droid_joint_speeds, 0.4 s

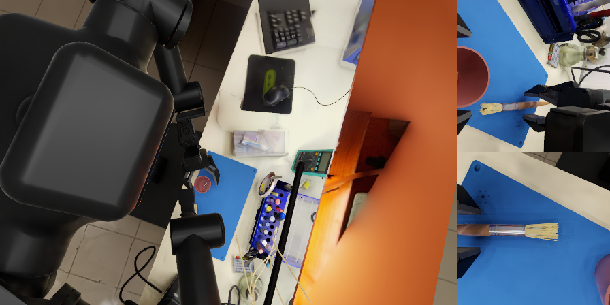R joints -78 -20 137 -126 -59 68 -13, 178 -159 30, 6 -12 -99, 88 48 -1, 37. L joints 30 37 -46 -109 -1 2 2, 145 -4 40, 50 -71 -50, -82 -57 0, 77. Camera 237 -18 952, -6 16 -99, 94 33 0

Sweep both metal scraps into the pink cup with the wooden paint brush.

[-0.08, -0.05, -0.07, -0.14, -0.10, 0.08, -0.03, 0.65, 0.10, 0.12, 0.04, -0.20, 0.02, 0.06, 0.03, 0.27]
